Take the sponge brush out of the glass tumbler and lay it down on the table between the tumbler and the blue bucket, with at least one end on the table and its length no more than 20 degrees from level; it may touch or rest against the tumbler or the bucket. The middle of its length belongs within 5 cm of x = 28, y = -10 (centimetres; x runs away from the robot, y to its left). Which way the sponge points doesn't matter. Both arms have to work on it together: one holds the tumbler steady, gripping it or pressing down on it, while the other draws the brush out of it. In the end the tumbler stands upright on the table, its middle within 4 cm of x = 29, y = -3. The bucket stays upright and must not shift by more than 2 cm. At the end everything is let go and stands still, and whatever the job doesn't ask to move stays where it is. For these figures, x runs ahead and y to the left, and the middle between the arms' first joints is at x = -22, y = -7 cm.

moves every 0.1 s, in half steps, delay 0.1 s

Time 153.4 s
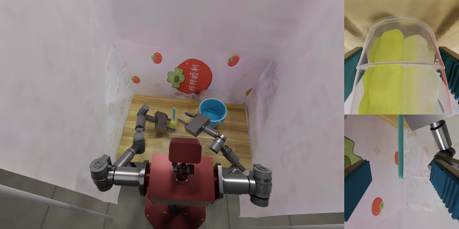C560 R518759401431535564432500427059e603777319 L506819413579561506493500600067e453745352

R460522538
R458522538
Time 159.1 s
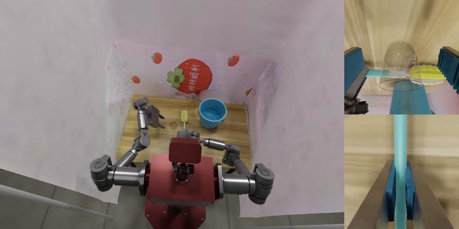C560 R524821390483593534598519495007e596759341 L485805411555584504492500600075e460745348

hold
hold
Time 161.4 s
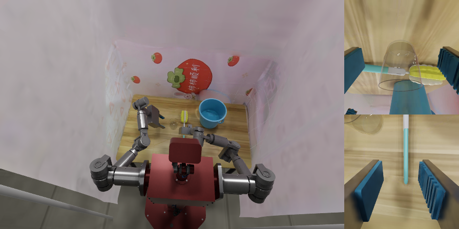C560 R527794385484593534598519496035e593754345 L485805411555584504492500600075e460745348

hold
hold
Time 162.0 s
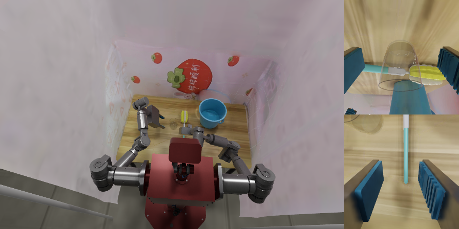C560 R527794385484593534598519496035e593754345 L485805411555584504492500600075e460745348

hold
hold
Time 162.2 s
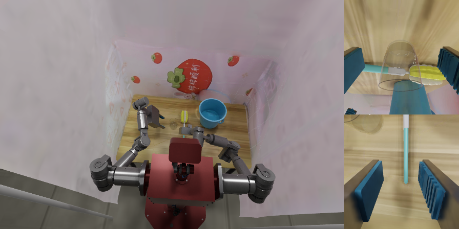C560 R527794385484593534598519496035e593754345 L485805411555584504492500600075e460745348

hold
hold
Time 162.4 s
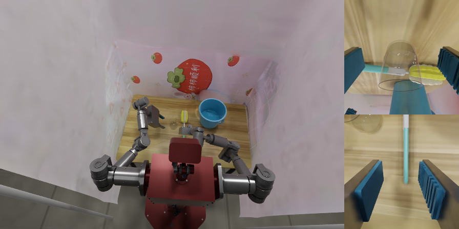C560 R527794385484593534598519496035e593754345 L485805411555584504492500600075e460745348

hold
hold
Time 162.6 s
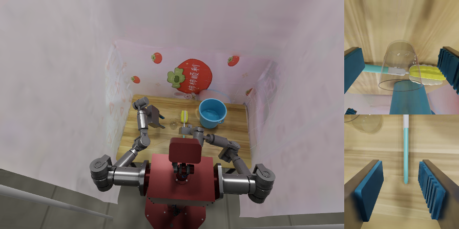C560 R527794385484593534598519496035e593754345 L485805411555584504492500600075e460745348

done
